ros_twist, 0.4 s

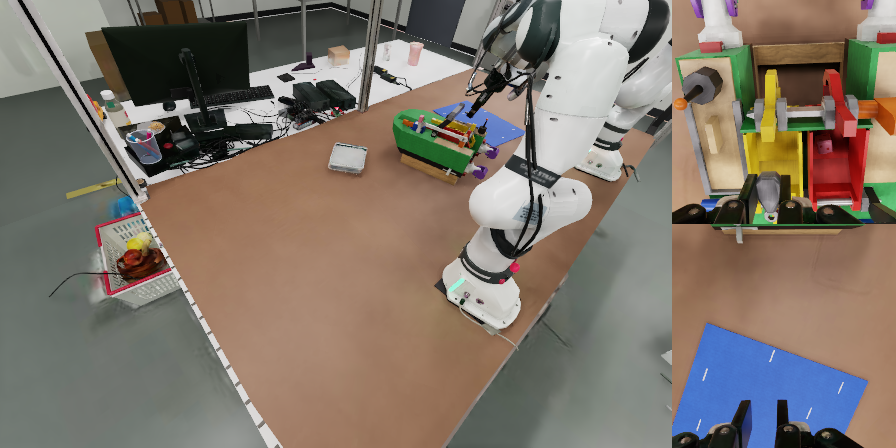R 488 -275 380, 4 1 -100, 97 23 4, 22. L 395 21 239, 25 6 -97, -20 98 1, 19. Camera -50 1170 752, 47 -48 -74, -66 -75 7

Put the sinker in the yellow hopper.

right_twist: {linear: {x: 0.000, y: 0.000, z: 0.000}, angular: {x: 0.00, y: 0.00, z: 0.00}}
right_gripper: {position: 0.022}
left_twist: {linear: {x: 0.005, y: 0.002, z: -0.029}, angular: {x: 0.00, y: 0.01, z: -0.01}}
left_gripper: {position: 0.000}
